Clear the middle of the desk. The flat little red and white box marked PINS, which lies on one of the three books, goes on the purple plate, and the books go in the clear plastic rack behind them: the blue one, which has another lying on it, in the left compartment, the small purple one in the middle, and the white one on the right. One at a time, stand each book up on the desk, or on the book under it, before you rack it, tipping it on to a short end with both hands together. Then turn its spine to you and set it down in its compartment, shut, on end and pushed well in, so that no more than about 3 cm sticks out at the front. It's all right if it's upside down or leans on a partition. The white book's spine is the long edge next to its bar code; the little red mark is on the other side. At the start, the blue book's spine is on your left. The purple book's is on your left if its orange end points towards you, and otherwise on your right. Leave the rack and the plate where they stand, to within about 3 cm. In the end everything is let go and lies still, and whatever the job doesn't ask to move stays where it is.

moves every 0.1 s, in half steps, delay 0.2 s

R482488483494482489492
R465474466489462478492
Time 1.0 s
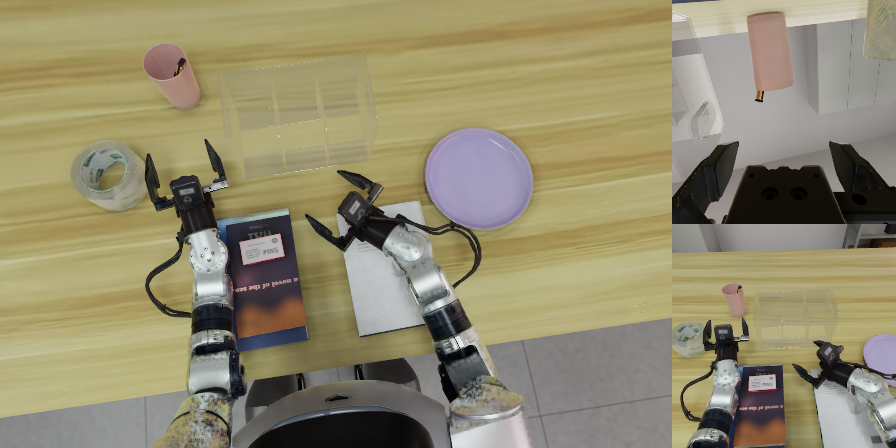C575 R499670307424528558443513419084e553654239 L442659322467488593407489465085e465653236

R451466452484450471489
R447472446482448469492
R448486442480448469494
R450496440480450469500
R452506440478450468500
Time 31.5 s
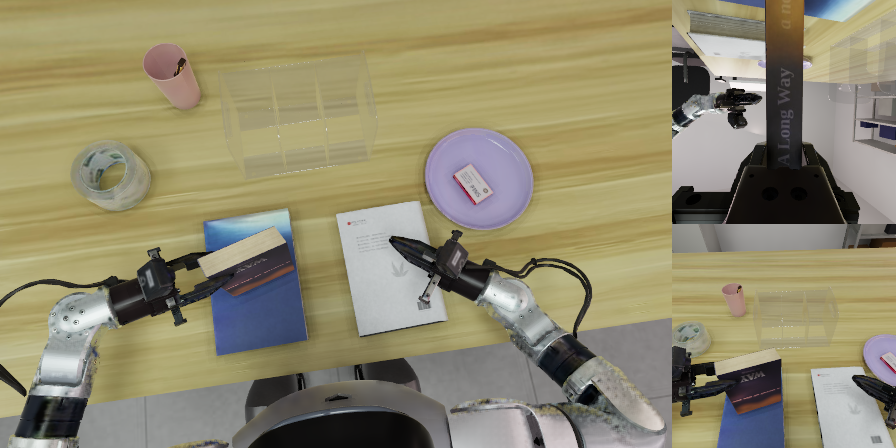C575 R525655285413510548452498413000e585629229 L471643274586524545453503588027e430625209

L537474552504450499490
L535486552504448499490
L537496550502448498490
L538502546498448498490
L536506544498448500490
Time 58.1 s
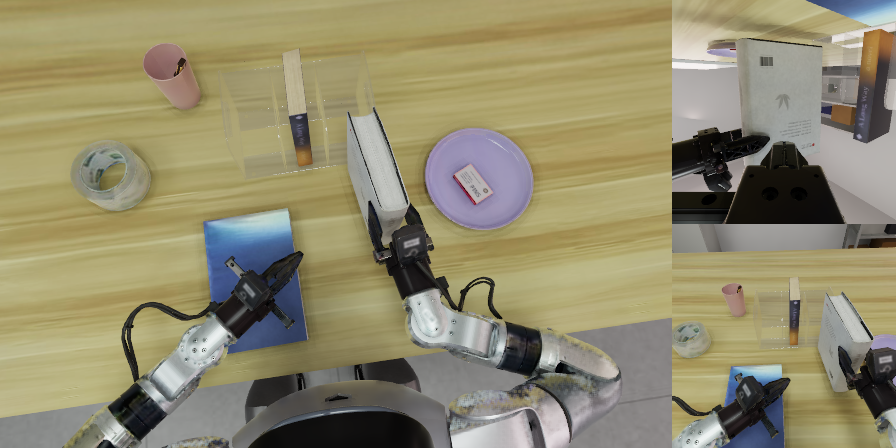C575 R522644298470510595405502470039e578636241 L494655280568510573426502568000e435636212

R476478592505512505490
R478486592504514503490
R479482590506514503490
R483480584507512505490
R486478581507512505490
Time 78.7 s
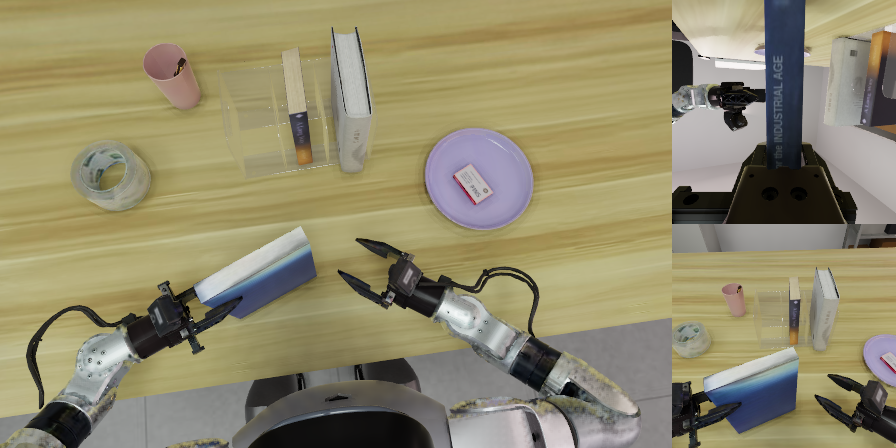C575 R510656279412509547453498412049e582634231 L472649266585510552447505585025e428616211

L513452548515448496490
L515460547515450496490
L513466546514448498490
L514468544515448496490
L514464544514448498490
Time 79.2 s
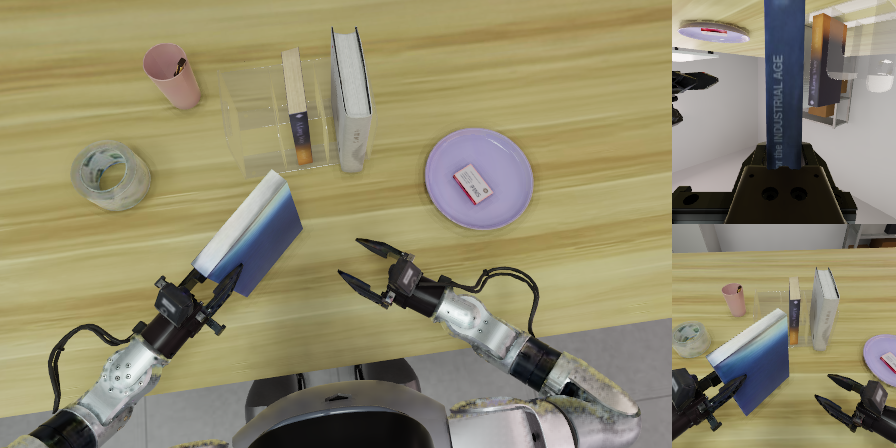C575 R510656279412509547453498412049e582634231 L472644277555509583417503555025e428613210

L512464544514448498490
L512466542514448500490
L511470536512454500490
L510474530510460501490
L505474521510470501490
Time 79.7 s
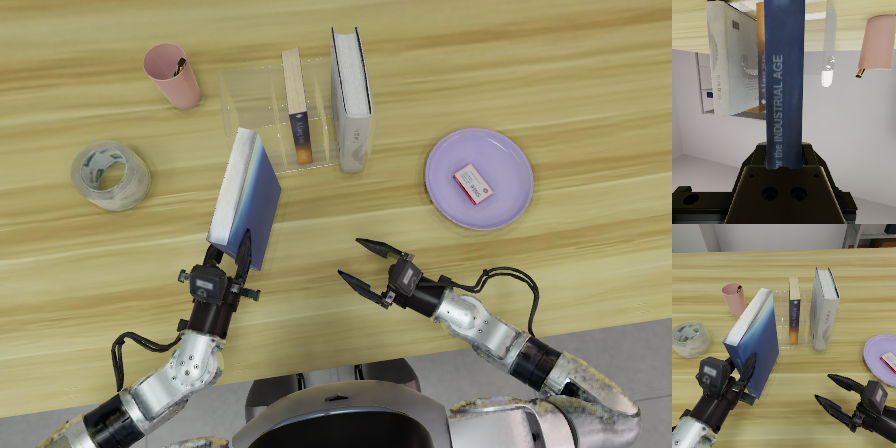C575 R510656279412509547453498412049e582634231 L473643287515508599401502515025e431628213

L504472513512480502490
L503470507512490500490
L505468505514498498490
L506466503515500496490
L506464503515502496490
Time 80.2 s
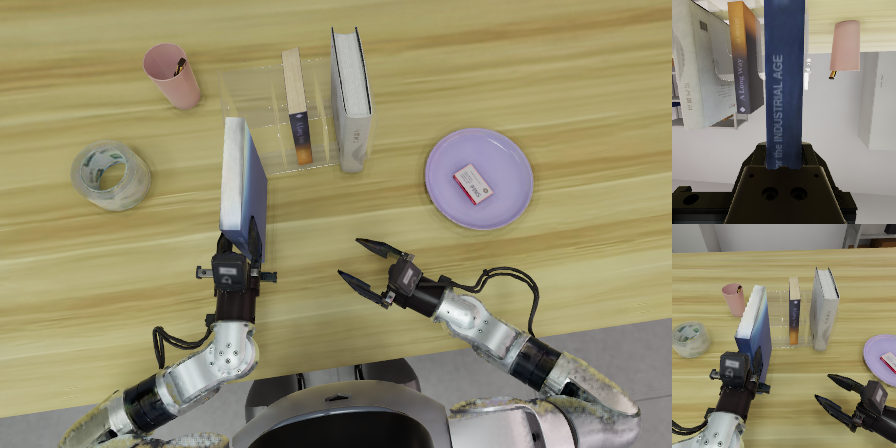C575 R510656279412509547453498412049e582634231 L473644290496510599400498497025e436639219

L506464503515502496490
L506464503515502496490
L506464503515502494490
L506464503515502494490
L509462538515500494490
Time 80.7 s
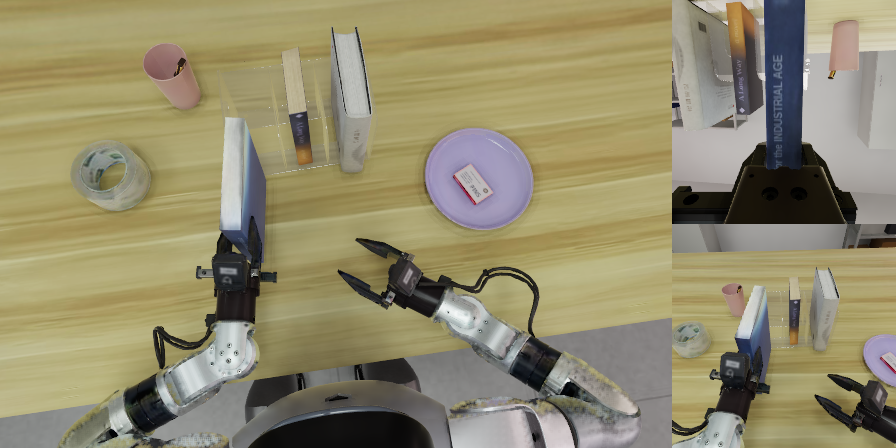C575 R510656279412509547453498412049e582634231 L473644290496510599400498496025e437639221

L509458572515496496490
L508462594513494496490
L502470595509492497490
L498476595509490497490
L496472594511488496490
L493470588513486496490
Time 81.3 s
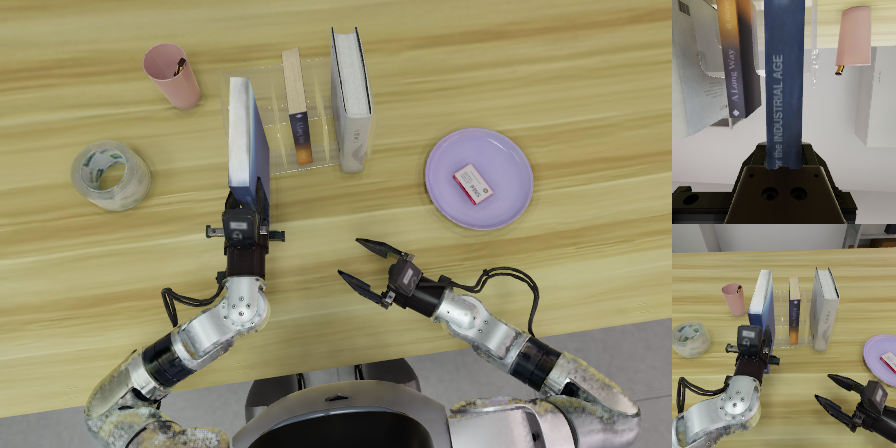C575 R510656279412509547453498412049e582634231 L475643305493508599400498493025e442642231

L492468582513488496490
L491464575515490496490
L493458574515492496490
L497456550517494496490
L498456526517498496490
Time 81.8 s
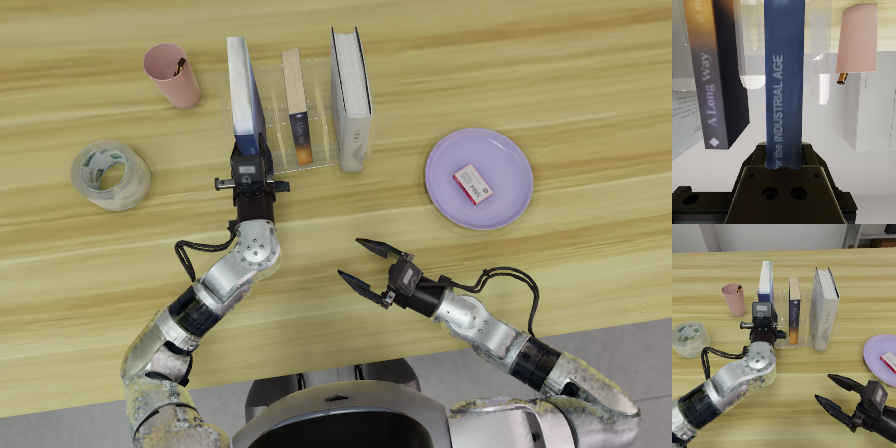C575 R510656279412509547453498412049e582634231 L474646323484511598401497485025e450642243

L502470510515500496490
L507482509513502496490
L509494509511502496490
L511500510509502497490
L513506508504504499490
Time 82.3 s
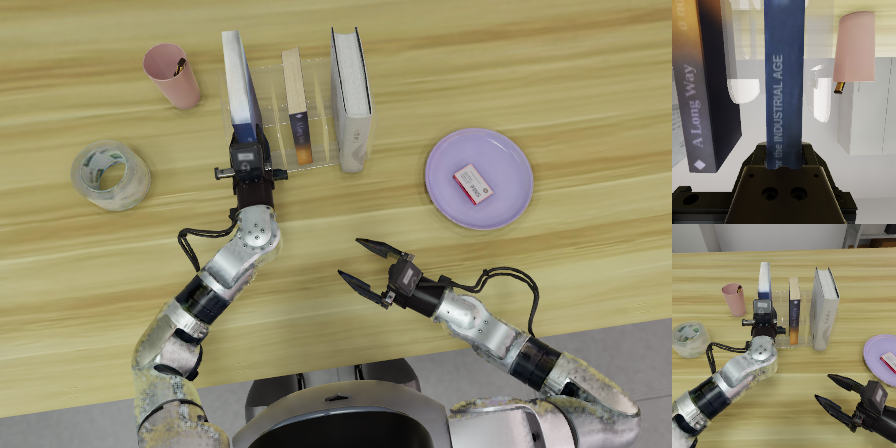C575 R510656279412509547453498412049e582634231 L472649326481512598402498482025e453642245

L513514506500504498490
L514512502
L514508502
L514508500
L514508500
